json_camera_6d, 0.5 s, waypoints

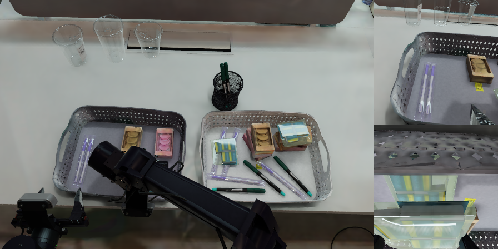R -112 121 833, 1 10 99, -100 -4 1, 64. L -300 163 765, 3 -73 69, 100 -1 -5, 88. Camera 870, 1 -49 -87
{"right": {"position": [-0.112, 0.121, 0.833], "rotation": [-0.040, 0.994, -0.101, -0.999, -0.038, 0.013], "gripper": 0.064}, "left": {"position": [-0.300, 0.163, 0.765], "rotation": [-0.043, -0.687, -0.726, 0.999, -0.009, -0.051], "gripper": 0.088}}

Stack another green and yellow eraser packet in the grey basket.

{"right": {"position": [-0.113, 0.139, 0.868], "rotation": [-0.046, 0.994, -0.101, -0.999, -0.044, 0.023], "gripper": 0.057}, "left": {"position": [-0.300, 0.163, 0.764], "rotation": [-0.043, -0.687, -0.726, 0.999, -0.009, -0.050], "gripper": 0.088}}
